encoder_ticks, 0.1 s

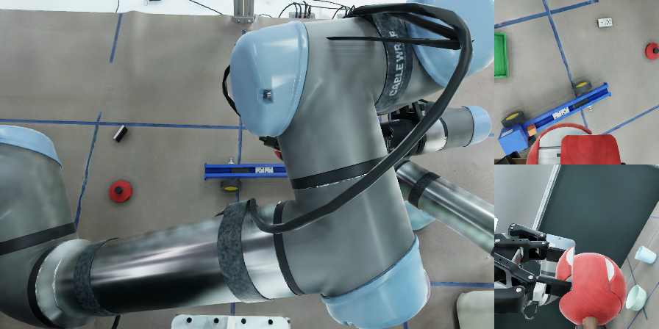R joints 44 -51 51 70 128 106, 416 -166 274, -26 96 9, 40 19 -90, 16. L joints -26 -171 -82 -50 -93 129, 431 -96 328, 19 24 -95, 30 91 29, 52. Camera 195 -22 807, 35 0 -94, 2 -100 1
2551,1466,2624,2842,3502,3257,16,1749,101,1111,1481,993,3519,52

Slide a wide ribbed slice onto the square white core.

2551,1466,2624,2842,3502,3257,0,1752,99,1115,1478,996,3516,11
